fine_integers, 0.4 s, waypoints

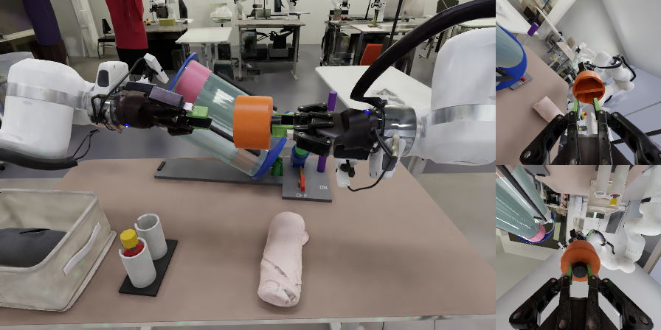R 369 -94 339, 15 99 0, -98 15 -15, 33. L 402 50 339, -18 -98 -6, -53 4 85, 34. Camera -94 -39 568, 82 1 -57, 0 -100 -2
36890,-9365,33852,-11730,11767,9851,3260,40178,4990,33912,15294,-5889,2900,3390

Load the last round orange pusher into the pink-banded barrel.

36899,-9363,33905,-11720,11768,9832,31,39460,4462,33752,14951,-5270,2814,3452
